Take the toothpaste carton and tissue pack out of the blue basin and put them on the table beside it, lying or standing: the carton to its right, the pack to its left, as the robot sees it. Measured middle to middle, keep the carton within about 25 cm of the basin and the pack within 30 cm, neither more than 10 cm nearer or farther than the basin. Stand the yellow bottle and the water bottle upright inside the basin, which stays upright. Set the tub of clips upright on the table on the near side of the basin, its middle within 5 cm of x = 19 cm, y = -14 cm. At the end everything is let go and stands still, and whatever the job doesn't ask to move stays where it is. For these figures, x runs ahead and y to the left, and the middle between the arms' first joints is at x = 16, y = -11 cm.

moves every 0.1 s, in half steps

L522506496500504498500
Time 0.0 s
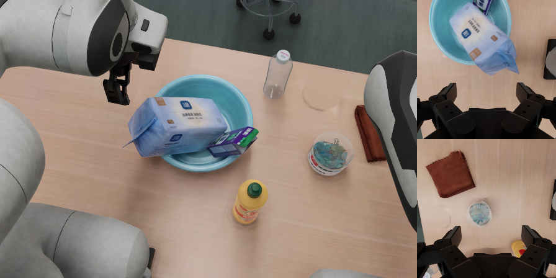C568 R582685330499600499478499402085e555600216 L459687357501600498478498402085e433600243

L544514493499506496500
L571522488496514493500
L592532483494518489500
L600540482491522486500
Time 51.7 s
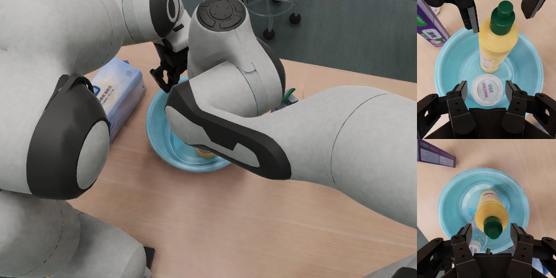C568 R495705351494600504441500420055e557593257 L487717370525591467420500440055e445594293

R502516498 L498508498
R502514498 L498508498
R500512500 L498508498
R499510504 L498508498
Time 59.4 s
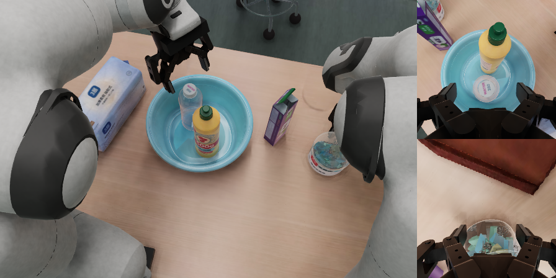C568 R581757349479593468554484418070e560609299 L487708370524591468420500440085e442593288

R413488434514482509500
R408486427515480511500
R407484423512478510500
R408486421512478510500
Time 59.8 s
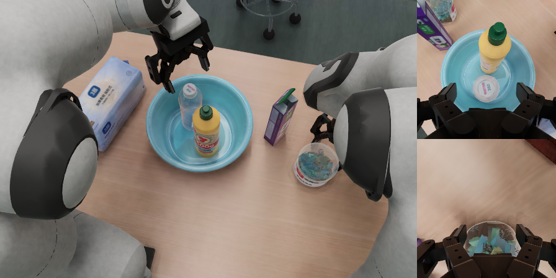C568 R568759342479593472564491423070e558605293 L487708370524591468420500440085e442593288

R412484418512480508500
R414486418510484508500
R417484415509486506500
R419484412507488505500
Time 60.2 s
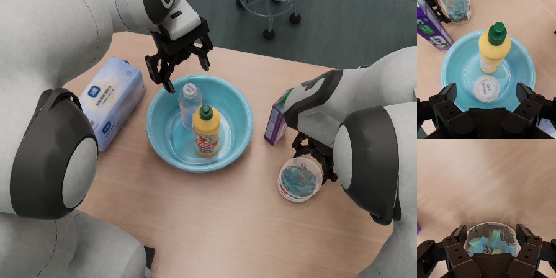C568 R557759333478594473570496429070e556602288 L487708370524591468420500440085e442593288

R421484412507488503500
R423482412507486503500
R423482412505486503500
R424482409504486501500
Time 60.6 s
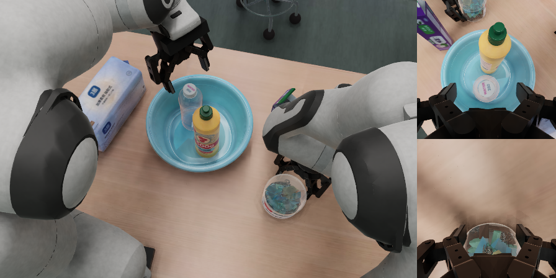C568 R546760323479594473574497433070e554600283 L487708370524591468420500440085e442593288

R429480410502484502500
R431480410500484500500
R433480410498484500500
R433480410496484501500
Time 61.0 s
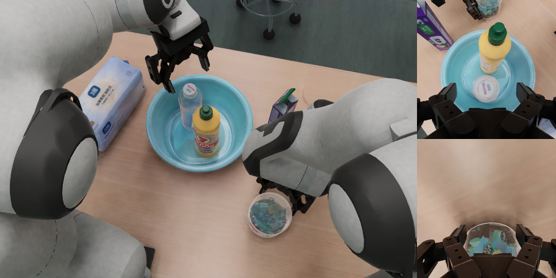C568 R537759313481594470580497440070e552598279 L487708370524591468420500440085e442593288

R435480409496482499500
R436482409494480499500
R438480407492478500500
R442480406490476500500
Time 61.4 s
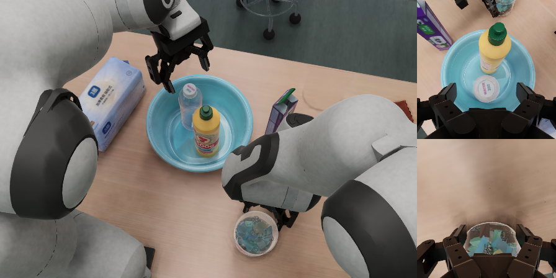C568 R527759302486592464587494451070e548598275 L487708370524591468420500440085e442593288

R449480410487478498500
R455478417487478498500
R465478428487482498500
R473480436489482498500
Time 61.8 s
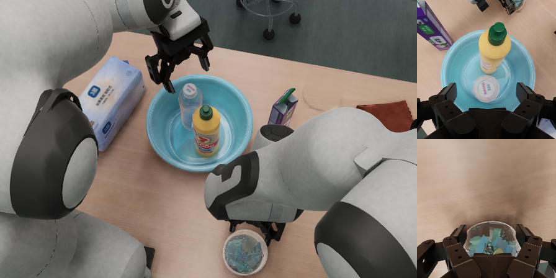C568 R519759292490590457592492462070e546598273 L487708370524591468420500440085e442593288

R479480447489486498500
R483480455491486496500
R486480460491488496500
R487482466493488495500
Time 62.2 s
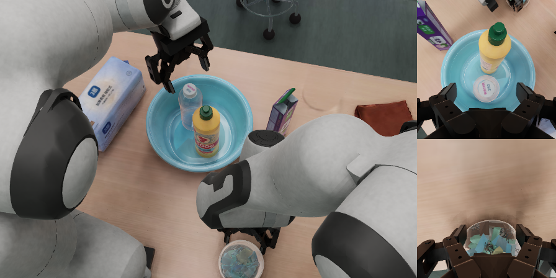C568 R516758287493588453594491468070e544598272 L487708370524591468420500440085e442593288

R490482469495490495500
R492484473495490495500
R494484473495490495500
R495486475494490493500
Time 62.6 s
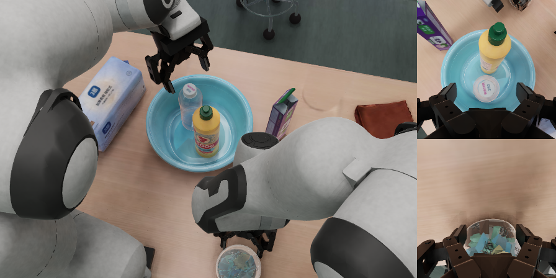C568 R515758285495587452595490472070e544598272 L487708370524591468420500440085e442593288

R497486474494490493500
R497486474494490493500
R498488478494492493500
R500488482496494493500
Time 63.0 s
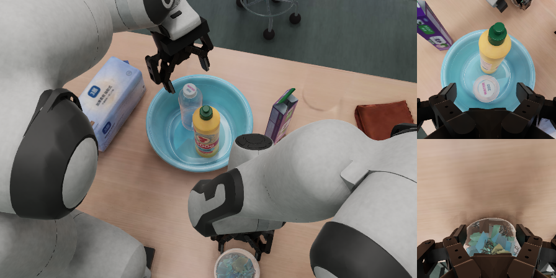C568 R514757283496587450596490475070e543598271 L487708370524591468420500440085e442593288

R503490485497496495500
R505490487497496495500
R505490487497496495500
R505490487497496495500
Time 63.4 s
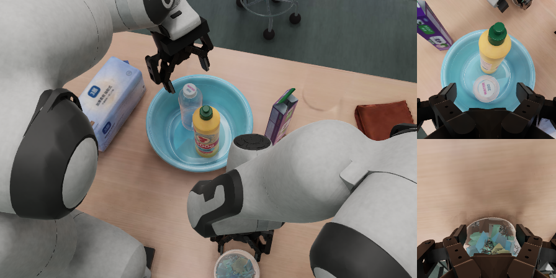C568 R514757282497586449596489476070e543598271 L487708370524591468420500440085e442593288

R504490489499496494500
R503492493
R504492497
R502492500
